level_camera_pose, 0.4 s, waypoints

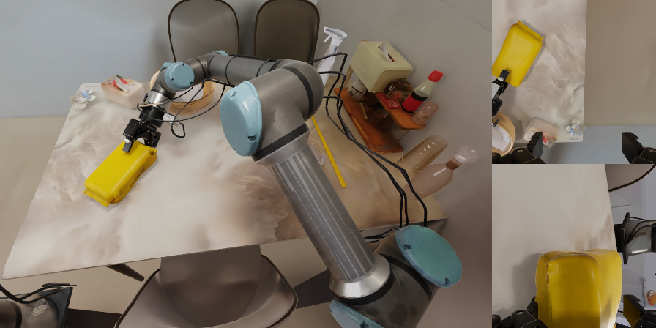R -322 615 456, -36 50 -79, -20 -87 -46, 88. L -556 240 342, -8 89 45, -99 -2 -15, 88. Camera 661, 6 81 58, 100 -8 0
R420654364464550421480413454088 L361560336492589545401498485088

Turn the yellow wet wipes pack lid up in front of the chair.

R419654364464551422479414454083
